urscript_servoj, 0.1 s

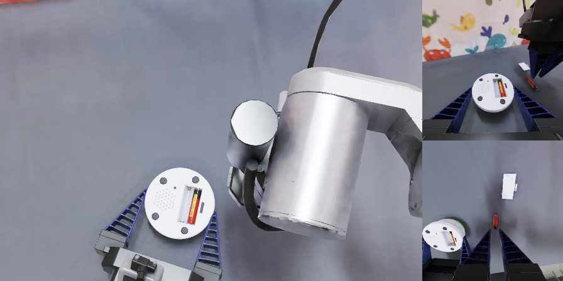R joints -56 -41 58 -94 -62 85 -5, 334 -129 45, 0 0 -100, -43 -90 0, 21. L joints 4 15 -36 -89 38 -5 123, 366 -10 40, 80 -55 -24, -56 -83 1, 88. Camera 309 -40 754, 17 -4 -98, -28 -96 -1
servoj([-0.9701, -0.7163, 1.0124, -1.6395, -1.0858, 1.4855, -0.0786]) # right
rq_move(203) # right
servoj([0.0651, 0.2627, -0.6359, -1.5614, 0.6699, -0.0857, 2.1439]) # left
rq_move(38) # left

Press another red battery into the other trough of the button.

servoj([-0.9556, -0.6992, 1.0275, -1.6016, -1.0687, 1.4576, -0.0950]) # right
rq_move(200) # right
rq_move(70) # left
